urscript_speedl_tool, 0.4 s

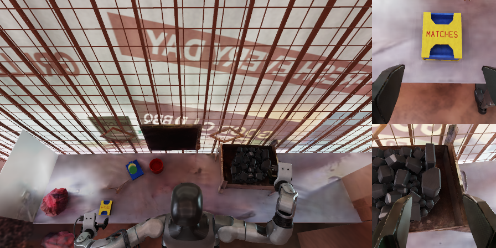R 390 874 301, 14 62 77, 99 -3 -15, 49. L -466 1122 139, 1 74 67, 100 0 -1, 81. Camera 1191, -1 84 54, 100 2 0

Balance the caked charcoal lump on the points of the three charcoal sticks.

speedl(in_tool([-0.001, 0.001, 0.002, -0.02, -0.01, -0.01]), a=5) # right
rq_move(98) # right
speedl(in_tool([0.000, 0.000, 0.000, 0.00, 0.00, 0.00]), a=5) # left
rq_move(1) # left
